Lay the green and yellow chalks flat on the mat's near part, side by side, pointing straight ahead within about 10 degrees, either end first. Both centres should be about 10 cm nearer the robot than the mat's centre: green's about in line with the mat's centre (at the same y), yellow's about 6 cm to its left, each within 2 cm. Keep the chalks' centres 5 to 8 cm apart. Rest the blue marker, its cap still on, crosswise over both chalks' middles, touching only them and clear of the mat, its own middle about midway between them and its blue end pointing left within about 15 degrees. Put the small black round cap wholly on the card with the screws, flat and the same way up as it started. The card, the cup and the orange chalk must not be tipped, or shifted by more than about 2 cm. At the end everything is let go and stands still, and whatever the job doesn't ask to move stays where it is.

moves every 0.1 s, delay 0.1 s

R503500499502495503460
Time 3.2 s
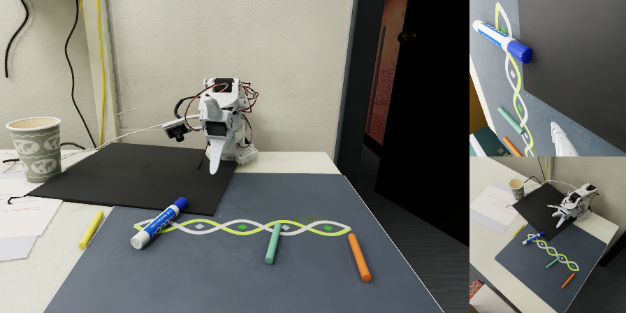C521 R489553376491572431508570571115

R506502499505490505460
R506503499506490505460
R507503498505490504460
R507502497505490504460
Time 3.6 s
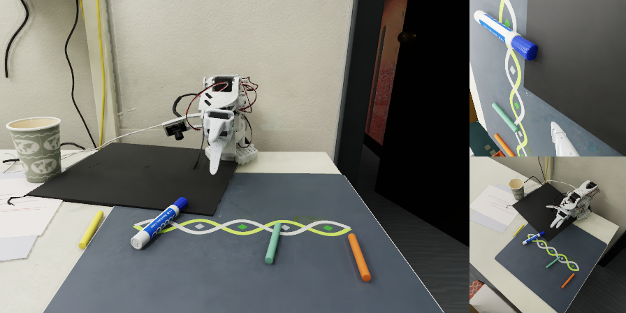C521 R490553375493574433496567574063

R506502496505491504464
R506503496505491504479
R506503496505491504491
R506502495505490504500
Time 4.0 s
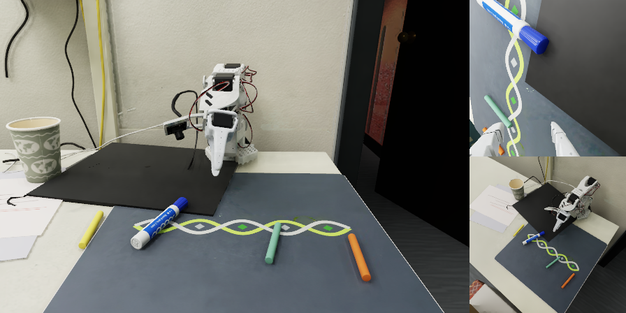C521 R492553372495576435483563576027

R507502495505490504500
R507503494505490504500
R507503493504490504500
R508503493504489504500
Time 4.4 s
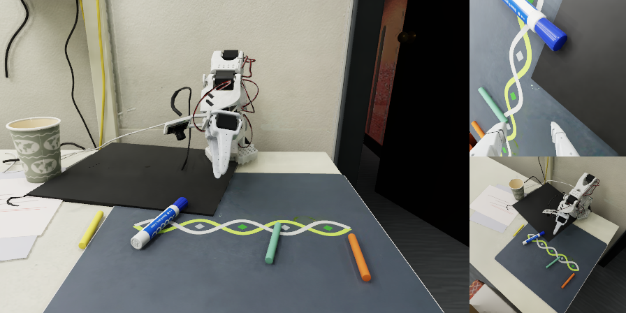C521 R493553369498579438470559575027

R508502493505489505500
R508502491505489505500
R508503490505488505500
R509503491505488505500
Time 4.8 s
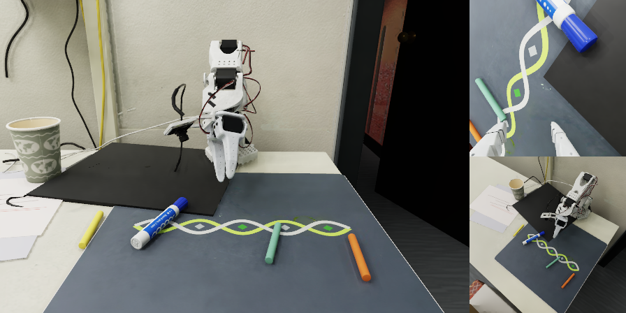C521 R495552366501581441457553573027

R509503490505487505500
R510503489505486506500
R510503489505486506500
R511503488505486506500
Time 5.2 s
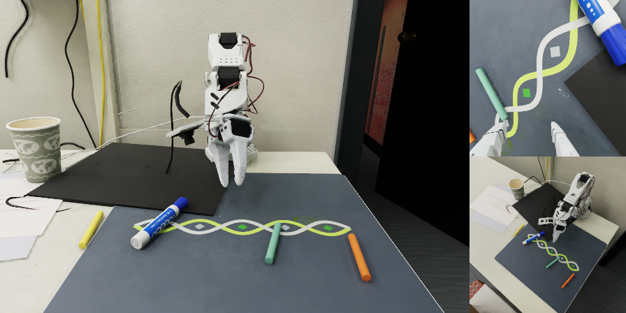C521 R498552360503583445439545565027

R511504489506487505500
R511505491507487505500
R511504490506487505500
R511504491505487505500
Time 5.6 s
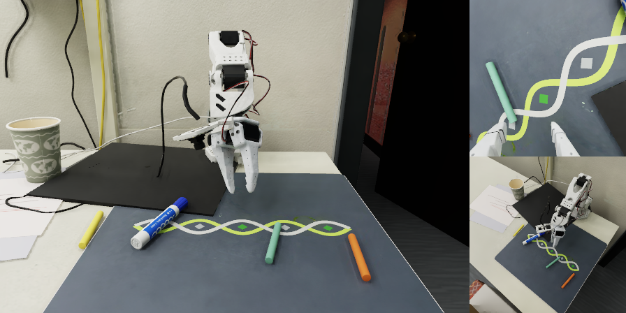C521 R501552355505586449427538557027

R511504492505487505500
R511504492505487505500
R511505492505488505500
R511505494506488505500
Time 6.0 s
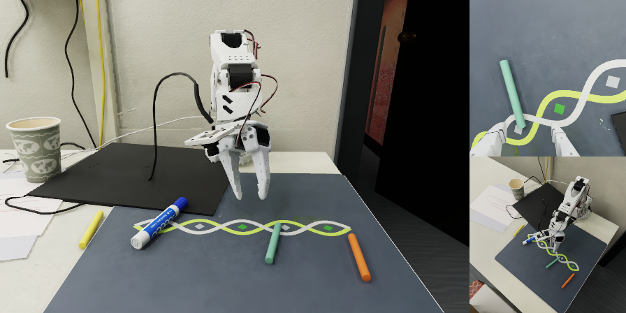C521 R505552350507589454415530544027

R511505494505488504500
R508505497504493503500
R507505499504494502500
R507504498504492503500
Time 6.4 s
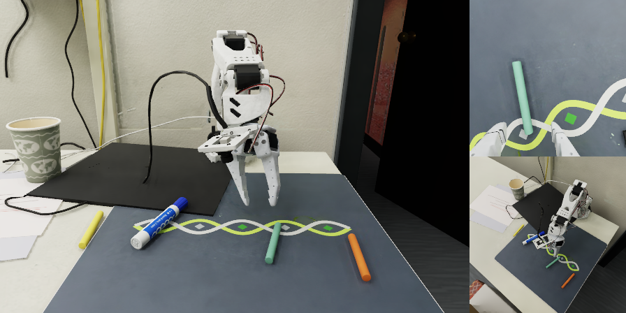C521 R507552347508590457410525536027

R508504498504492503500
R508506498504493502500
R507509499504493502500
R506509500504494502500
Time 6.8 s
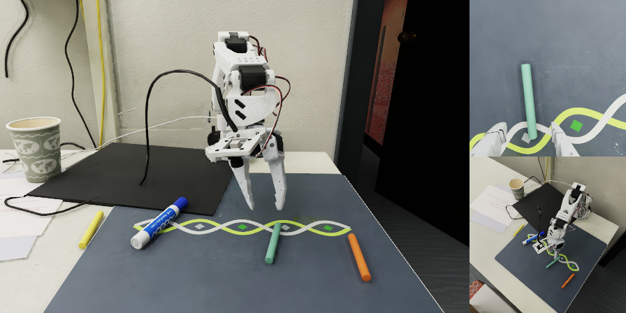C521 R509553345508591460406521528027

R505506502503496501500
R504505503502497501500
R504504503502498501500
R504504503
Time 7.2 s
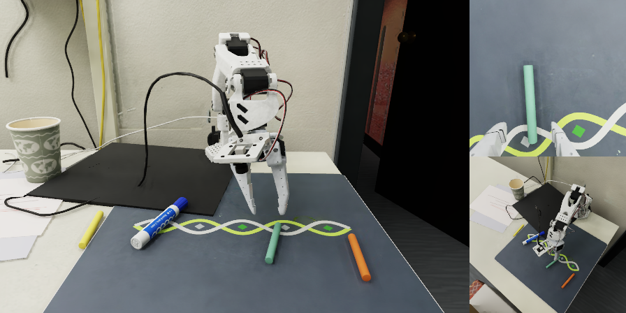C521 R509554345508592461406520526027

R503504503
R503504503
R502503502
R501502502
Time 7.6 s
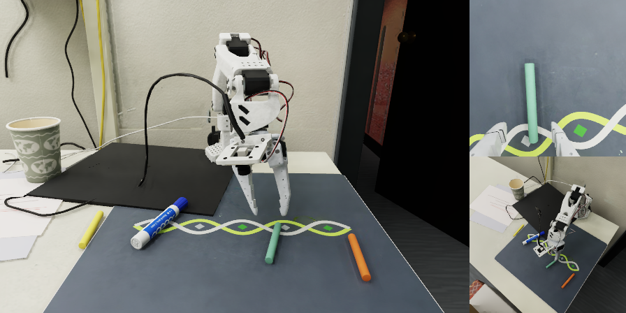C521 R510555345508592462405519526027

R501501501
hold
hold
hold
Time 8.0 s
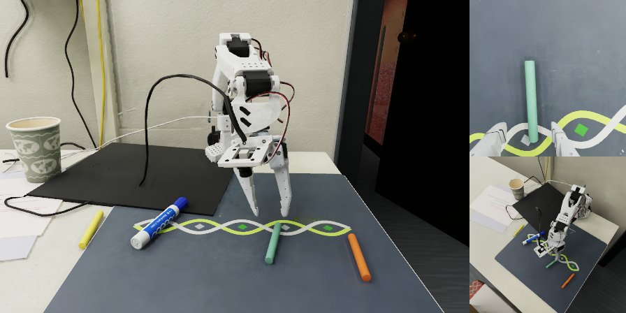C521 R510555345508592463405519525027

hold
R502507499
R504514498501499500500
R504517497
R503515495
R502510494
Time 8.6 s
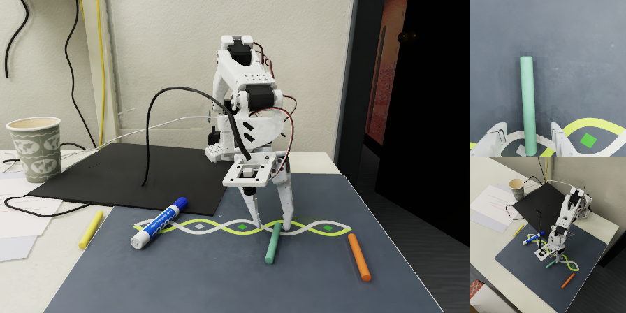C521 R511561345508593466405518525027

R502507496
R501505496
R501504496
R502502497499499500486
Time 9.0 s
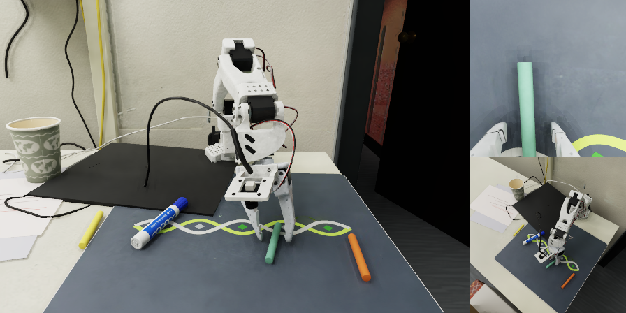C521 R511563344508593465405518524027

R503502498500499500486
R503501498500499500483
R503502500501499500490
R501501501501500500495
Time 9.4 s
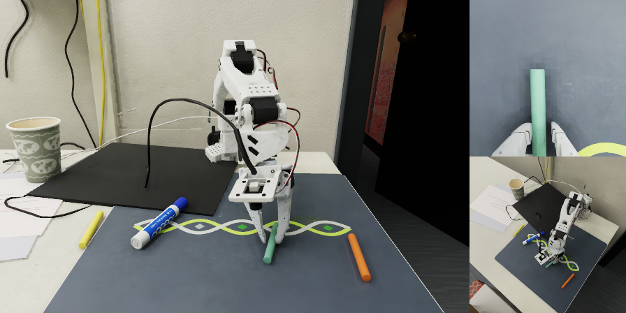C521 R513563342509593464404518523009

hold
R499495503
R499490504
R498484506
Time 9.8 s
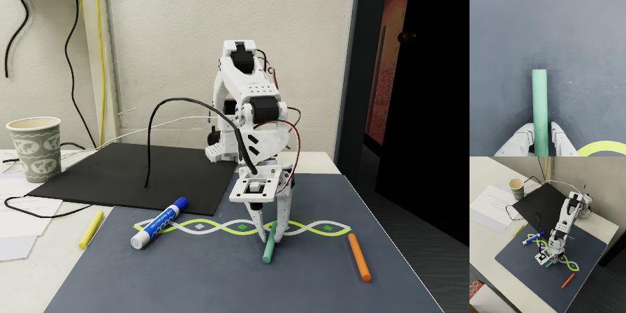C521 R512563344509594466404517523009

R498478507
R499485505
R499494501
hold
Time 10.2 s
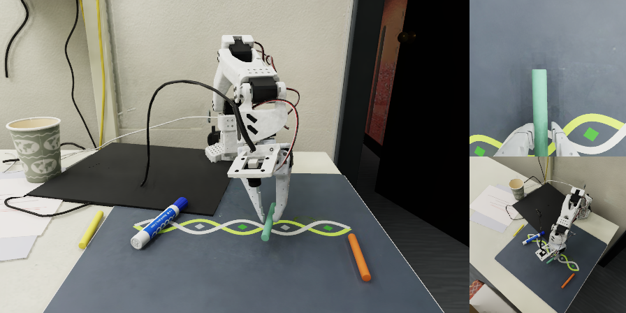C521 R512557345509593465404518523009

hold
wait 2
R499498506
R500496511
R500496513499499500500
